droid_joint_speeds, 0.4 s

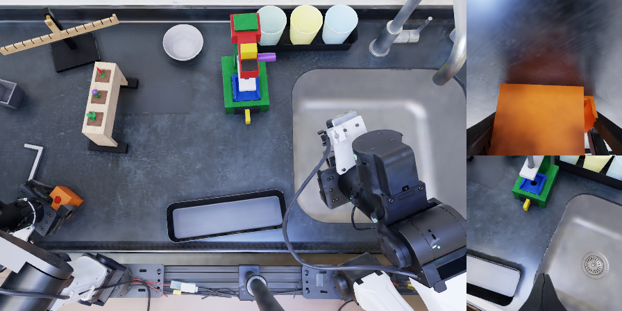R joints 23 51 67 -68 1 0, 216 -160 255, 56 23 -80, 38 -92 0, 0. L joints 60 87 40 -46 27 -82, 170 387 18, 35 -27 -90, 60 80 -1, 63. Camera 60 0 885, 24 0 -97, 1 -100 0

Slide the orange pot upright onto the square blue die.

[0.00, 0.00, 0.00, 0.00, 0.00, 0.00, 1.00, 0.01, -0.12, 0.13, -0.31, 0.01, 0.00, 0.77]
